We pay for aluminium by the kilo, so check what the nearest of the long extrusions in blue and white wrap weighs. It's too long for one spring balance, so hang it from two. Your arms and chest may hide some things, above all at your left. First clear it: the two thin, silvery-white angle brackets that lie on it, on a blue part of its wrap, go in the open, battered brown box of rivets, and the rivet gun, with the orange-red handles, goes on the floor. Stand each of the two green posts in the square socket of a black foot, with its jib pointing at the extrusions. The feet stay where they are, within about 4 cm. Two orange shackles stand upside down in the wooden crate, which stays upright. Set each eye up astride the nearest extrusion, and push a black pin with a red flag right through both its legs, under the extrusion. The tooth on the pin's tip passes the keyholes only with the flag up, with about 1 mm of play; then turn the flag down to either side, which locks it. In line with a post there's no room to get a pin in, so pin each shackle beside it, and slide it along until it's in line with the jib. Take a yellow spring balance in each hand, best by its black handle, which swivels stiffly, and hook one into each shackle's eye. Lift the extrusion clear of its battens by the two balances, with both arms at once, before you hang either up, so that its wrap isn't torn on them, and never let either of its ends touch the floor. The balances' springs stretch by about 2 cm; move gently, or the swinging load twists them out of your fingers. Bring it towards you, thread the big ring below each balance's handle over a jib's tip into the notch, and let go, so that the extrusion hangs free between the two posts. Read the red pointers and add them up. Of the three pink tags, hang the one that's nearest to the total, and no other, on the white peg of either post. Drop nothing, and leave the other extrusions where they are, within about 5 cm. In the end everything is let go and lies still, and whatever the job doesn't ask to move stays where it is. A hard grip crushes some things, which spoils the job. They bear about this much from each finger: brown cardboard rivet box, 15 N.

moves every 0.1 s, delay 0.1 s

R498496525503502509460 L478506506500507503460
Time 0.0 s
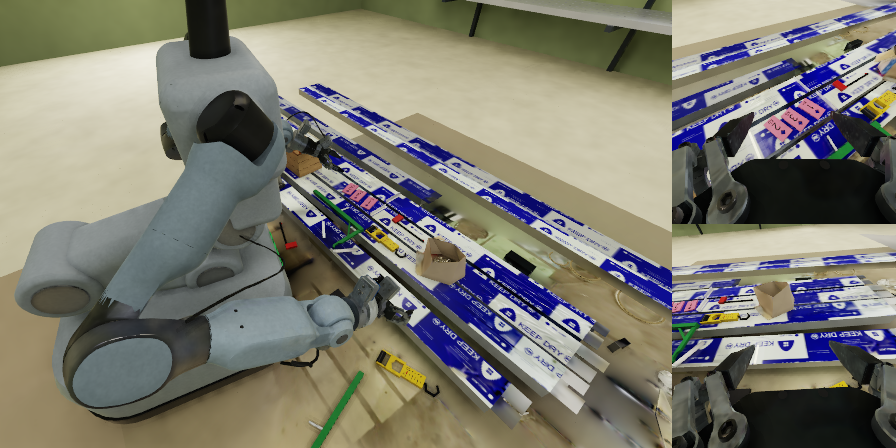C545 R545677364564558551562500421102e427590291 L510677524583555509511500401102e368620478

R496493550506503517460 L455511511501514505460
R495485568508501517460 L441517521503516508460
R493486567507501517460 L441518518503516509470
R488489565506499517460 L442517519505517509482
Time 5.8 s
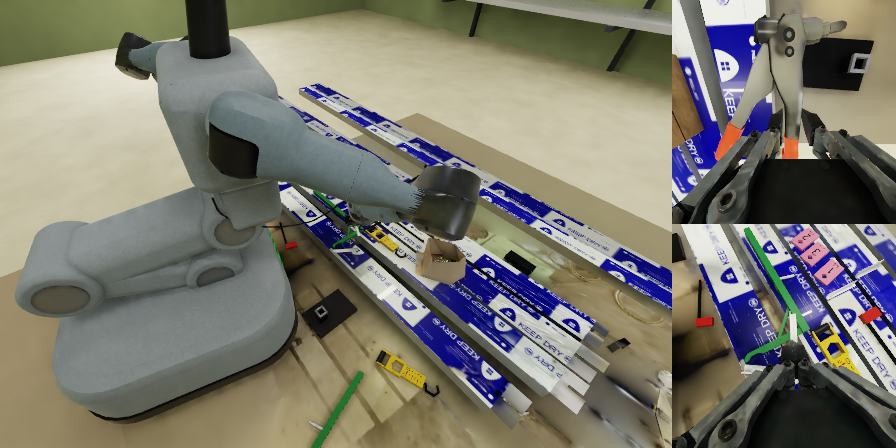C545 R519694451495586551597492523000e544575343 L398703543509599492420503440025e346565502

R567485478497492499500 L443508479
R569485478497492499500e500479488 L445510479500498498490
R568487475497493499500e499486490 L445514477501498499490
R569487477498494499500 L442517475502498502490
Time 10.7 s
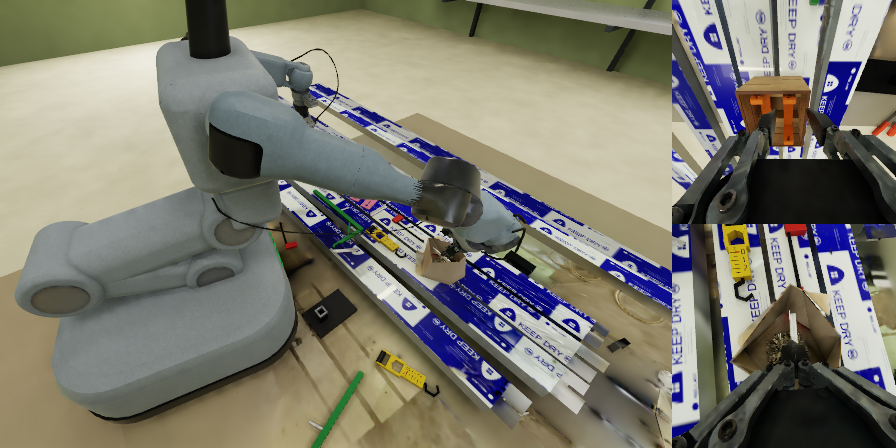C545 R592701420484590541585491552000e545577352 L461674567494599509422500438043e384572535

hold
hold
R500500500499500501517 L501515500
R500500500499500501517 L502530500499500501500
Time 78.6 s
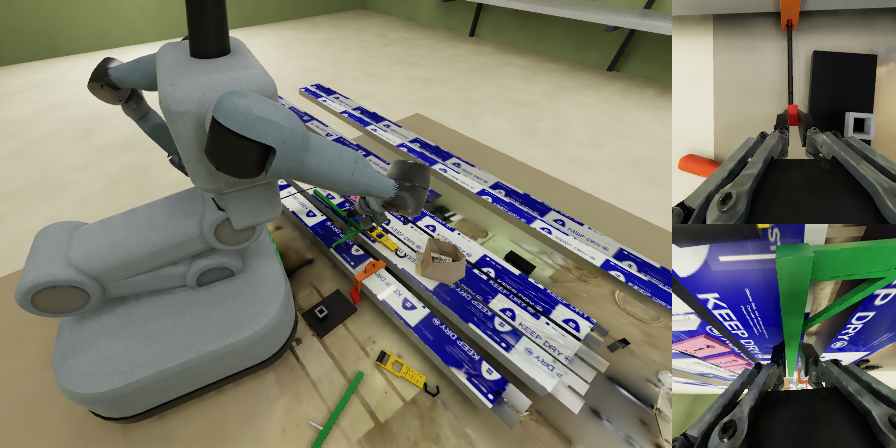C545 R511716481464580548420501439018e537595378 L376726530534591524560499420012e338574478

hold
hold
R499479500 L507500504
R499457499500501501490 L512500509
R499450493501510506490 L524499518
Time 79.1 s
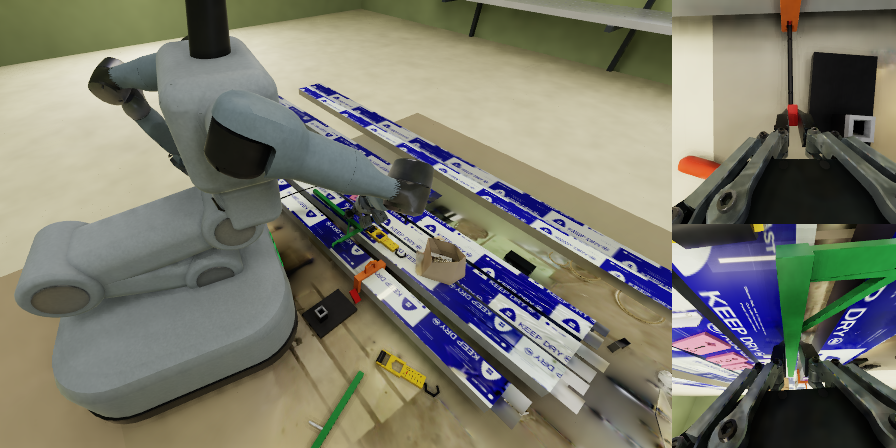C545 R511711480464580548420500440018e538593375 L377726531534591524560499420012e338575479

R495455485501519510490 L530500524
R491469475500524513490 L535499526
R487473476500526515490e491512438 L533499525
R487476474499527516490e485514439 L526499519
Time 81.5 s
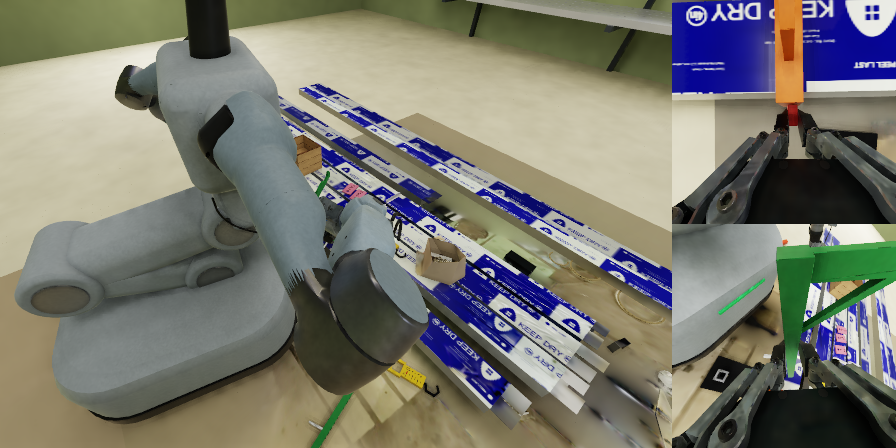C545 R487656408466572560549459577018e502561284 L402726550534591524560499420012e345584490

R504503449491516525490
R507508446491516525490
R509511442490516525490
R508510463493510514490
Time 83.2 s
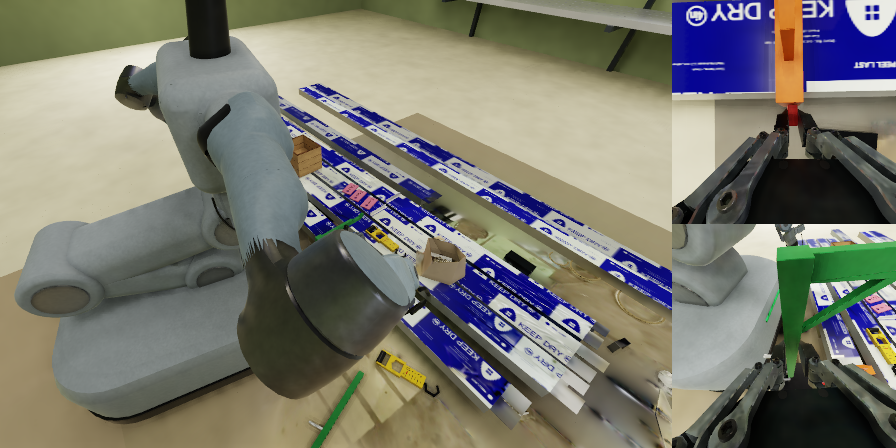C545 R487658381452563562579500561018e494547280 L402726550534591524560499420012e345584490

R494501496
R494501496
R494501496501500500490
R493500496
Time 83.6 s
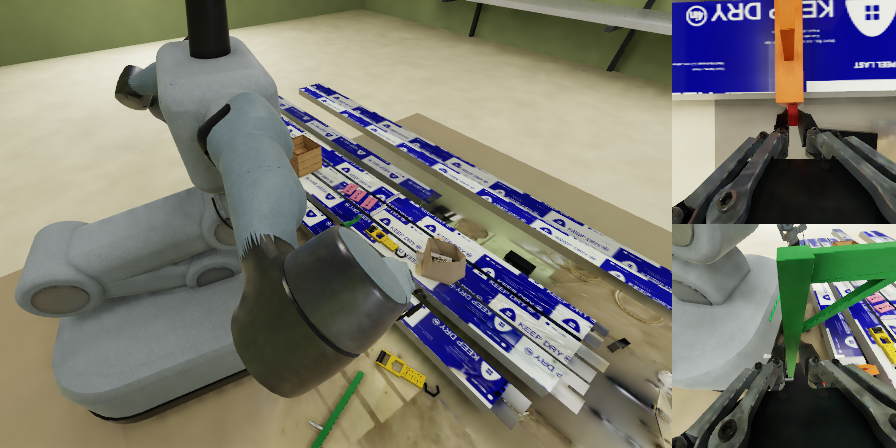C545 R485659380452563562579500561018e494546280 L402726550534591524560499420012e345584490

R496503497
R499506499
R500508500
R501508500
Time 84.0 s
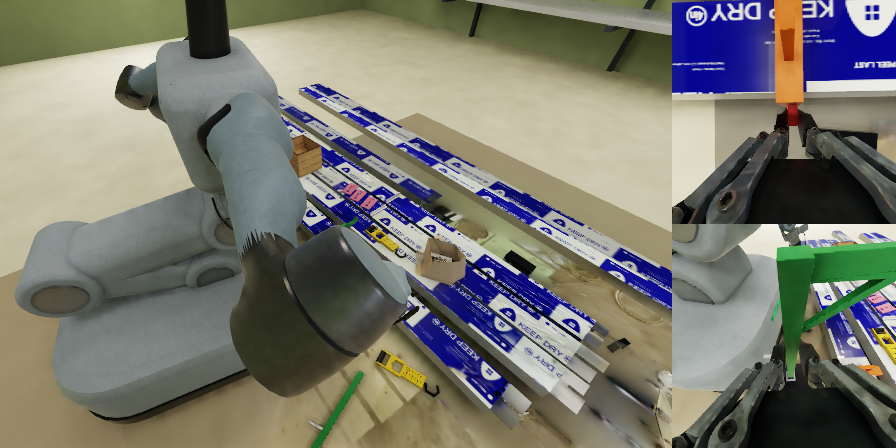C545 R484660379452562562579499562018e494546280 L402726550534591524560499420012e345584490

R501505500
R501505500
R500507500
R500508500
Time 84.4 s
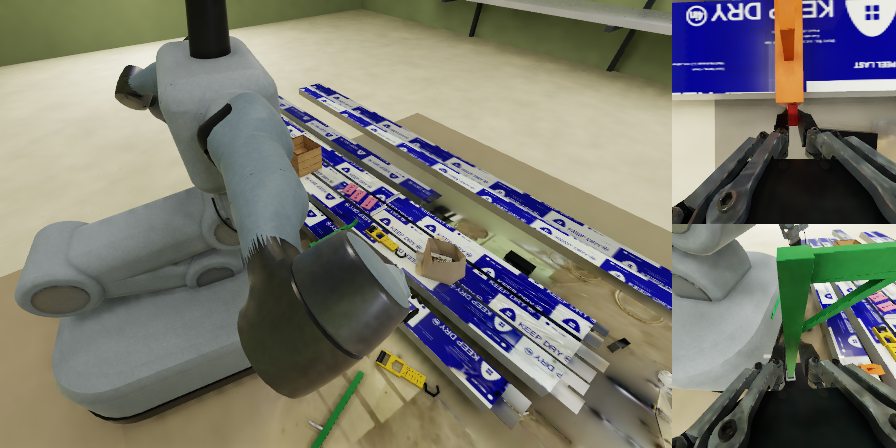C545 R484662379452562562579499561018e495547281 L402726550534591524560499420012e345584490

R500508500
R500505500
R500505500
R500507500
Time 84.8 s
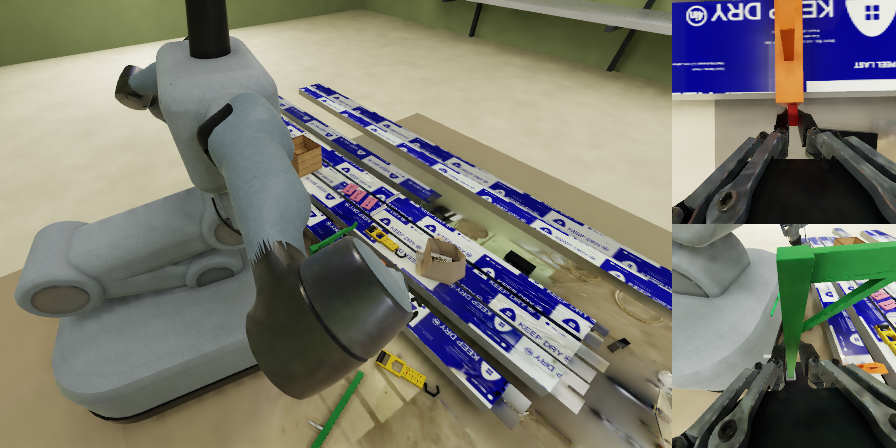C545 R484665379452562562579499561018e496549281 L402726550534591524560499420012e345584490

R500508500
R500508500
R500505500
R500505500
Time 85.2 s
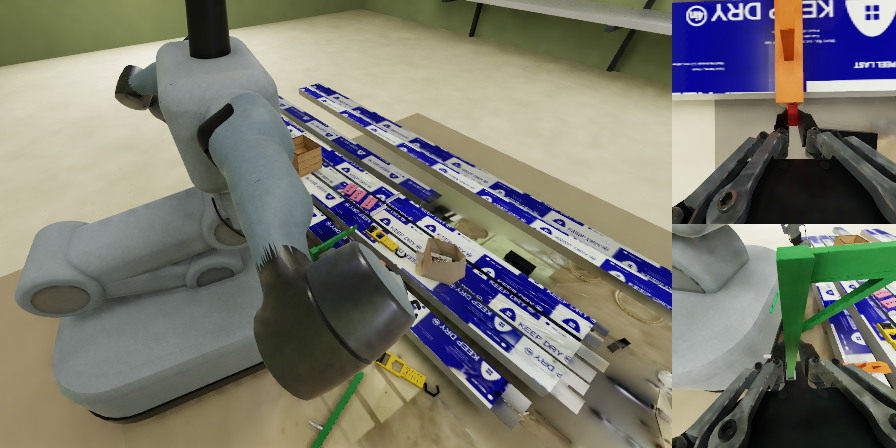C545 R484667379452562562579499561018e497551281 L402726550534591524560499420012e345584490

R500507500
R500508500
R501508500
R501505500
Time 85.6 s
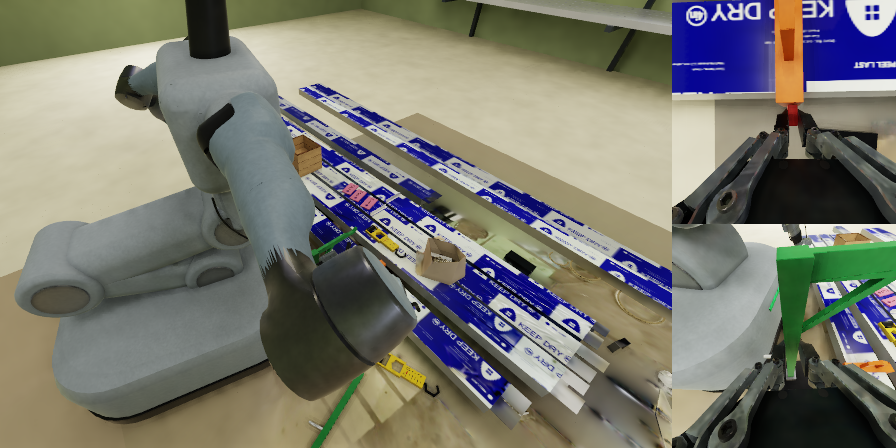C545 R484670379452562562579499561018e497553282 L402726550534591524560499420012e345584490

R500505500
R500507500
R500508500
R500508500
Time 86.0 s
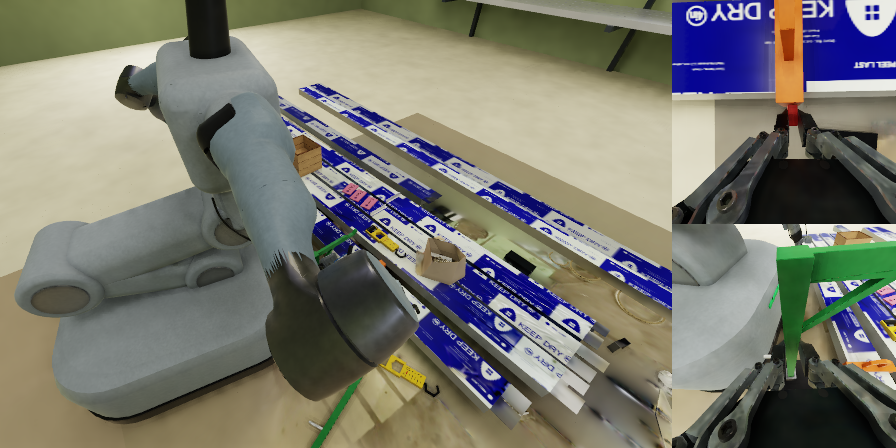C545 R484672379452562562579499561018e498554282 L402726550534591524560499420012e345584490

R500506500
R500500500
hold
hold
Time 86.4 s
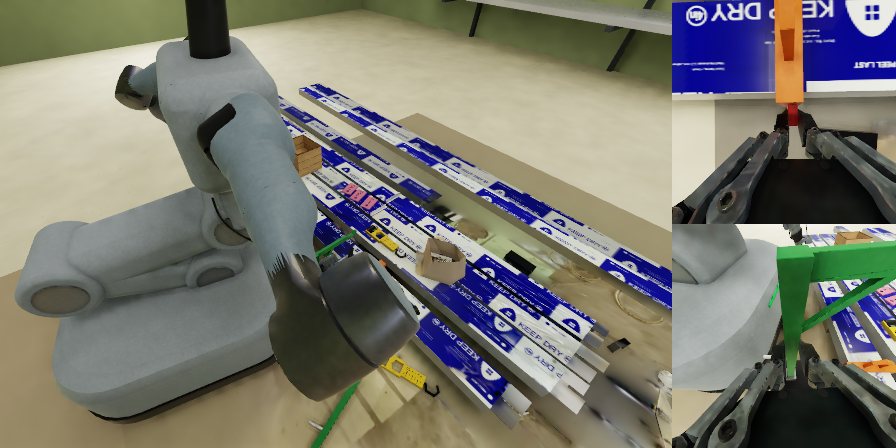C545 R484672379452562562579499562018e498555282 L402726550534591524560499420012e345584490

hold
hold
R500500500500500500523 L501500498507499506490
R500500500501500500523 L501500497514499511490
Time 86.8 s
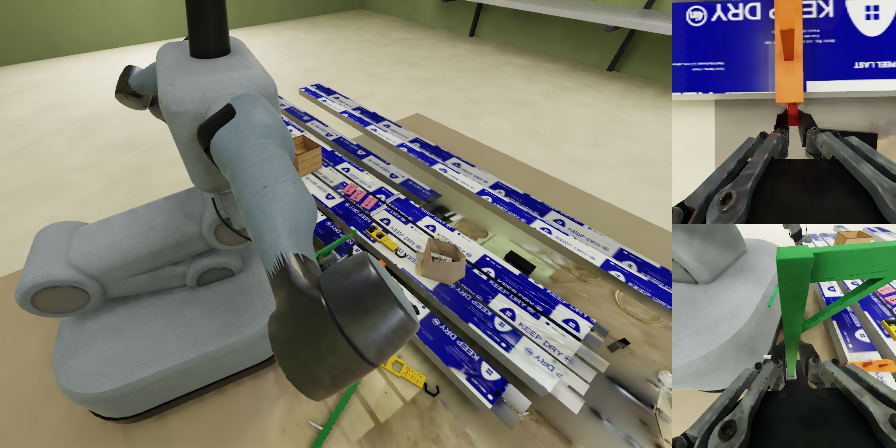C545 R484672379452562562579499562019e498554282 L402726551532591527561503420012e345584489

R510490485499501500518 L509500489517501513490
R521480468497502500505 L509501490520501515490
R521499453489510499500 L512502489521501515490
R512522447482518498500 L510503488521500515490
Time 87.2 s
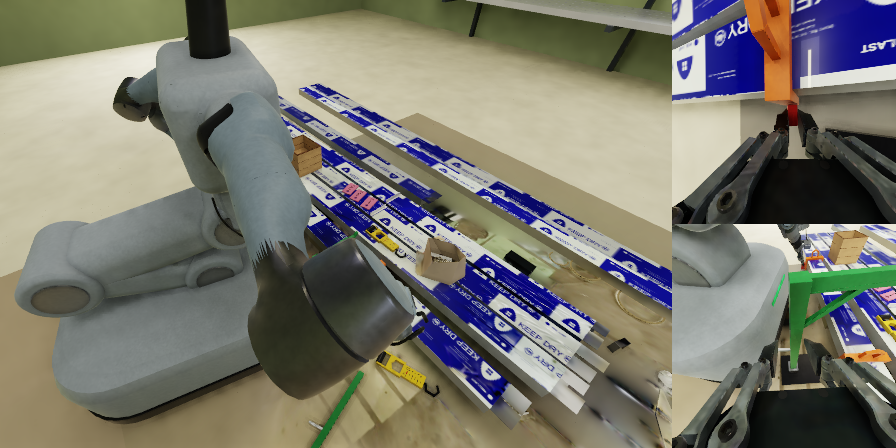C545 R488669370454564562581502558039e495548281 L401726550512584553556538427012e345591481

R500533442479521500500 L507504489519500514490
R496535444478521501500 L504505490517500514490
R496536445478521501500 L500505494509500509490
R496536445478521501500 L500504496
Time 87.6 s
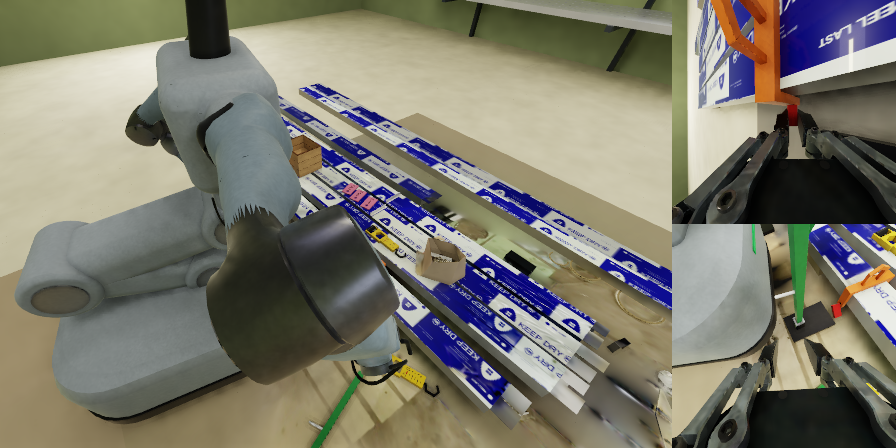C545 R491682348473582550595515528039e491539280 L404727547498568573546566440012e351605472

R497536444478522500500 L497500502
R497536444478521500500 L497500502
R496537445478521501500 L497499502
R498537446479521500500 L498499501
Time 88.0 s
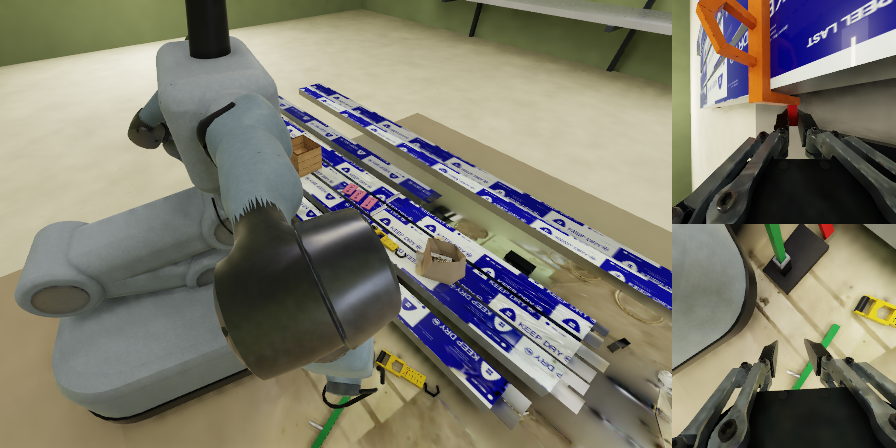C545 R491697326485595528598518490039e492540281 L404727547497567574545567441012e352607471

R498537445479521500500 L498500501
R498537443478521500500
R499537444478521500500
R499536444478520500500
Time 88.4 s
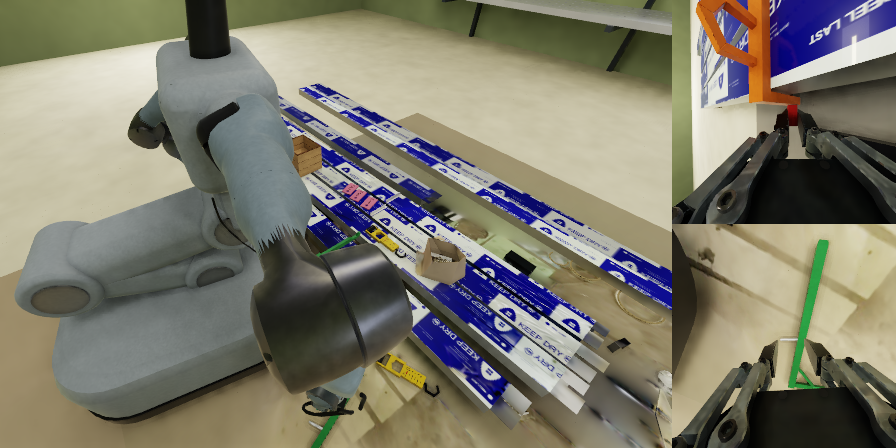C545 R490713303490599500588509454039e496549281 L403727547496567574544567441012e352607471

R501522466487511500500
R502507488496502500500
R502501497
hold
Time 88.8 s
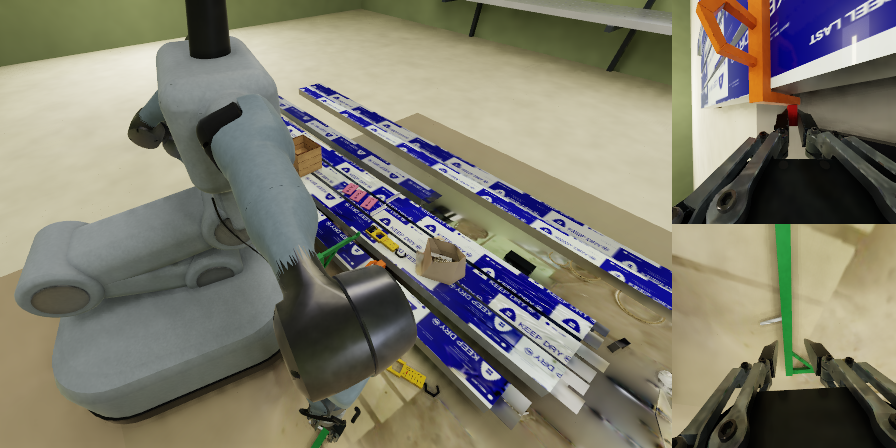C545 R490720292488598486581502442039e498558282 L403727547496567574544567441012e352607471

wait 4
R496514499501501499500 L500500500500500500517
R492527498 L500500500500500500517
R489528494 L501487487500500499514
R494524492 L501473475499499498500
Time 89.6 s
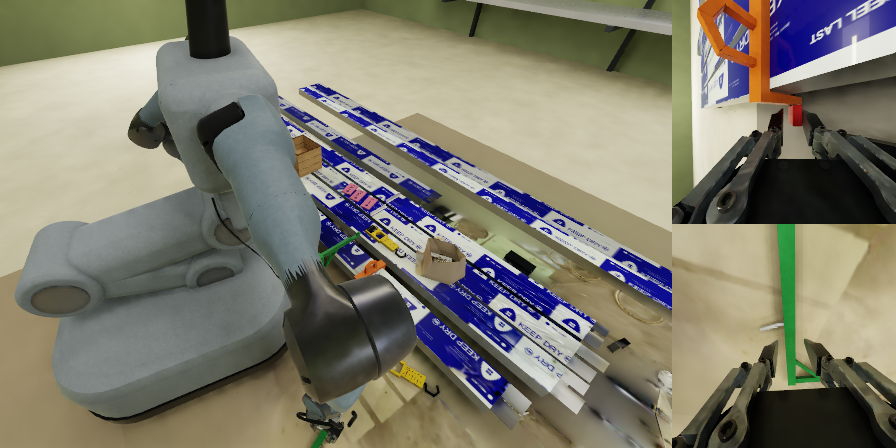C545 R489727292489599488581502441039e500563283 L403726546496567574544568441025e351605471

R497517493 L501465488493495490500
R497512495 L500461510487491483500
R498507495 L507457532486494482500
R498505497 L516462532483498481500
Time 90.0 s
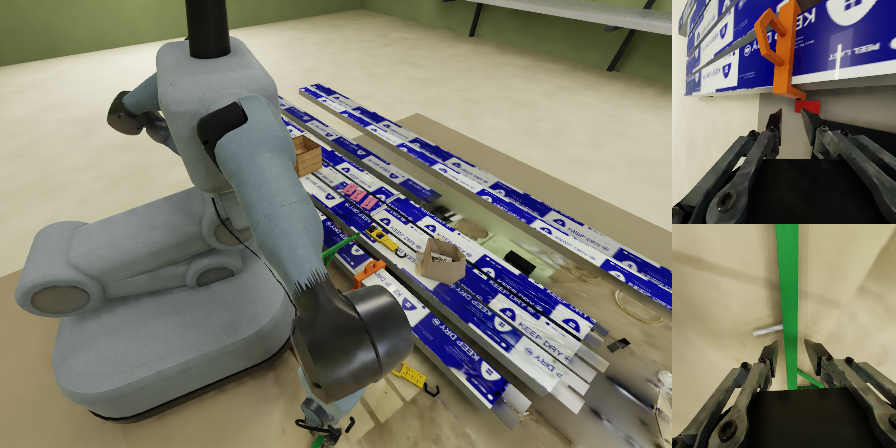C545 R488734291489599487581501441039e500570285 L402714545502577563559551437027e343592472

R497502498500501500466 L520467529483504482500
R497500499500501501466 L520469526484508483500
R497499499500500501477 L511470523485508481500
R499500499500500500488 L500469524487508480500
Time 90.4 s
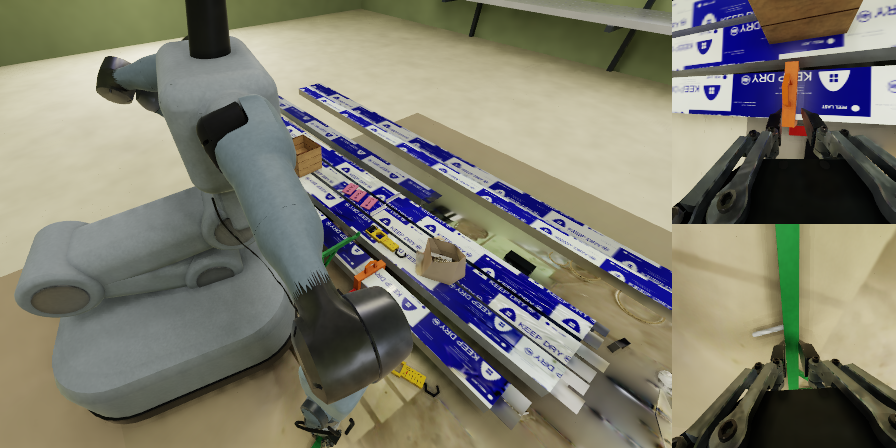C545 R487735290489599487580501441018e501571285 L412701554529587540563513424027e339574483

R499500499500500500488 L491483516493504490500
R498500499500500500488 L489496510
R498500499 L499501498
R499500499
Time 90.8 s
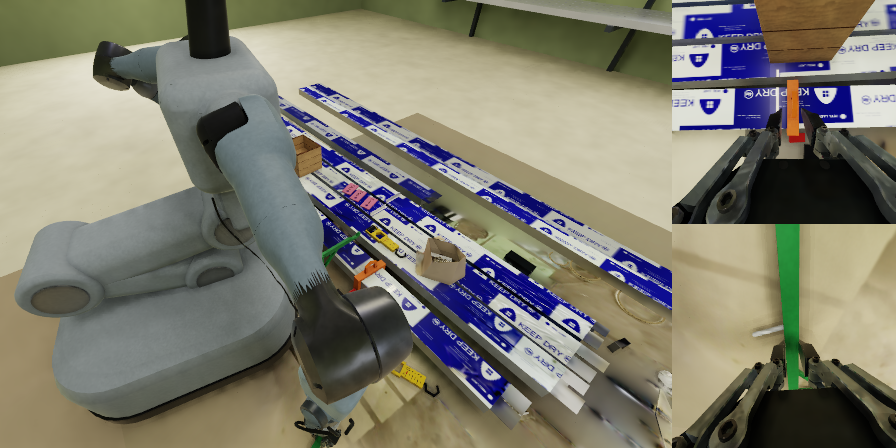C545 R487735290489599487580502441018e500570285 L411695559542585530560499420027e339567487

hold
hold
R500485500 L509514500500501500500
R500471500 L518527502
R501464501 L518525505
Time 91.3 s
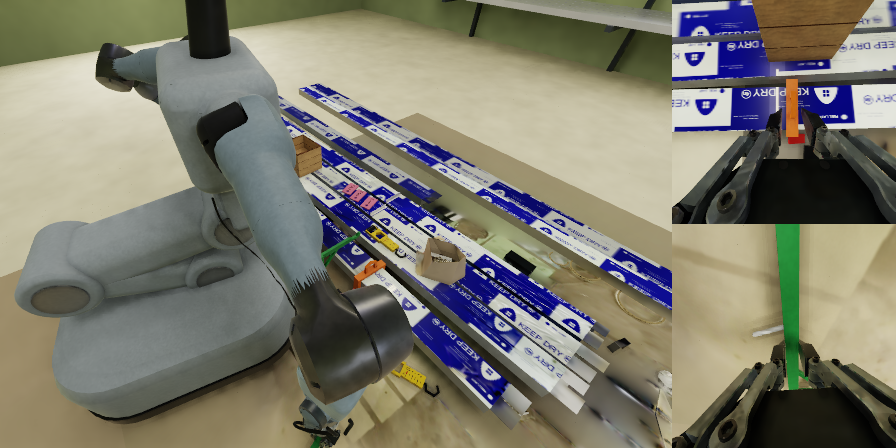C545 R487731289489599487580501441018e500567284 L413699559542586530559499420027e340570488

R501465506 L511519506
R501479507 L504512505
R501494506 L502506502
R501500506 L500502501500501500472
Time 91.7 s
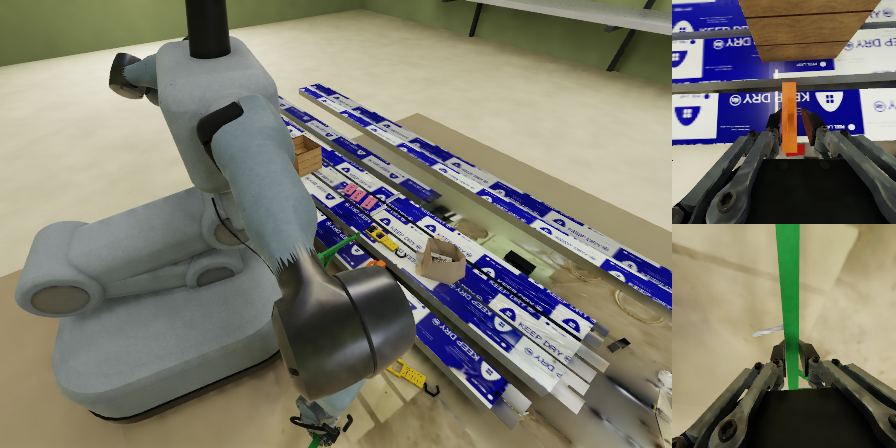C545 R487720289489598487580501440018e498556282 L418705561543585530559498419027e343576492

R502500503 L501501501500501500472
R502500503 L500501501501500500483
R502500503 L500501500501500500492
R501500502 L500501499500500500492
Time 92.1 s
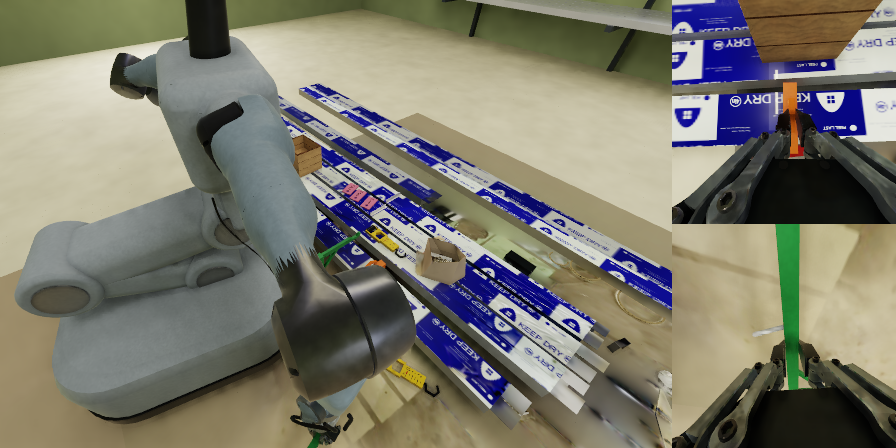C545 R487720290489599487580501441018e498556282 L418706561543585530559499419009e343576492

L500501499500500500492
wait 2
L501500497
L503499495
L510499486
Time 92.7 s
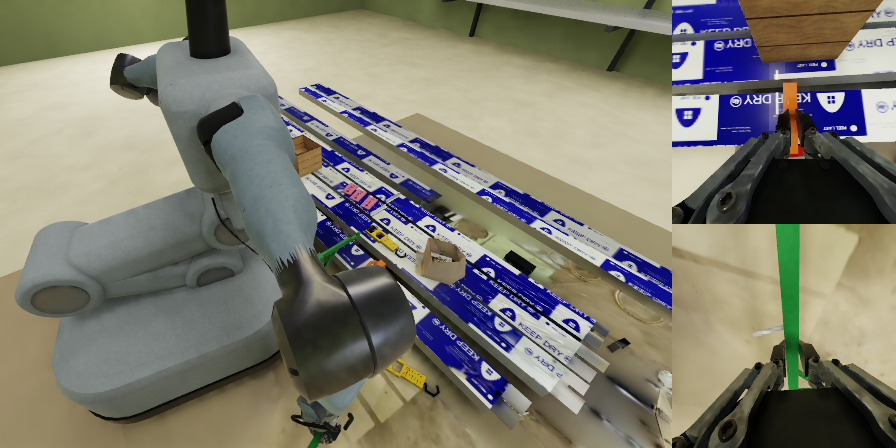C545 R487720290489599487580501441018e498556282 L418706561543585530559499419009e343576492

L516499479
L523499472
L526499469
L527499467
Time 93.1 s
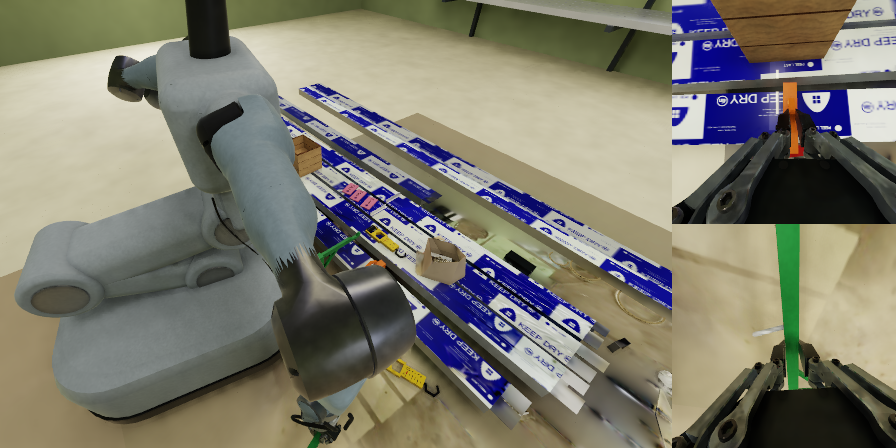C545 R487720290489599487580501441018e498556282 L423705554542585531559500419009e342577489

L526499467
L520499476
L500500500500500500492
L500500500
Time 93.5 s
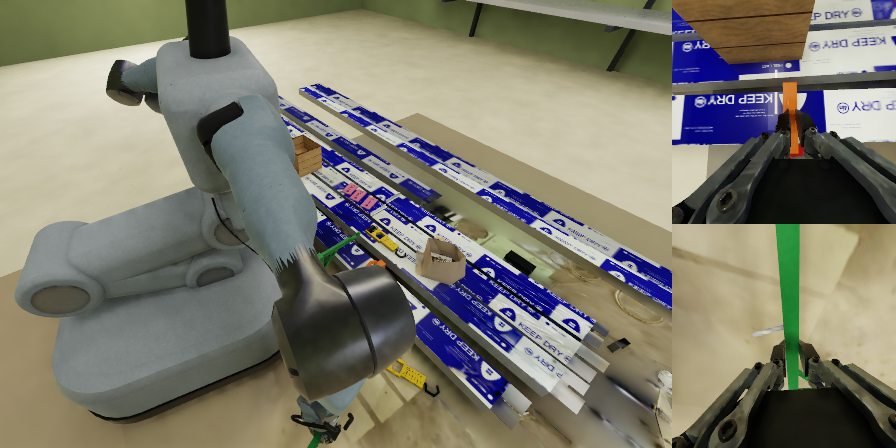C545 R487720290489599487580501441018e498556282 L430705545542585530559499419009e342579487

L495500505
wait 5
L500499499
L501497499
L503497497
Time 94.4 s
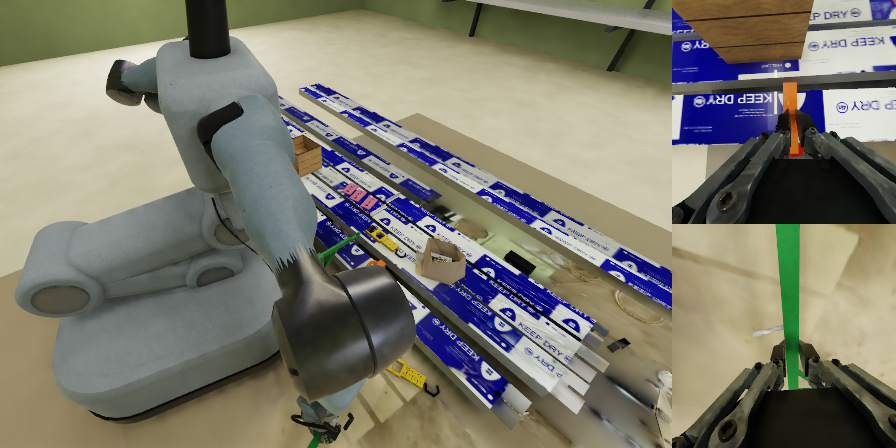C545 R487720290489599487580501441018e498556282 L429705546542585531559500419009e342579487

L505498495
L506499494
L507499493
L507499493
